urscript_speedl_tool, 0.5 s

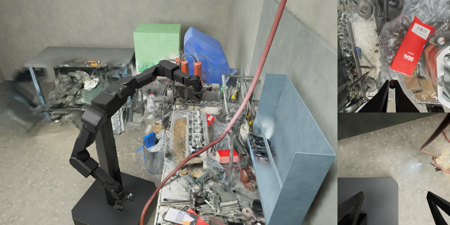R -287 1542 1098, 41 90 -16, -36 0 -93, 99. L 239 1011 1666, 25 96 12, -20 18 -96, 10. Base. Camera 1214, 0 56 83, 100 0 0

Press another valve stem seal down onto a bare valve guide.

speedl(in_tool([0.000, 0.000, 0.000, 0.00, 0.00, 0.00]), a=5) # right
rq_move(2) # right
speedl(in_tool([-0.007, 0.102, -0.060, 0.04, 0.01, -0.19]), a=5) # left
rq_move(243) # left
set_base([0.000, 0.000, 0.000])
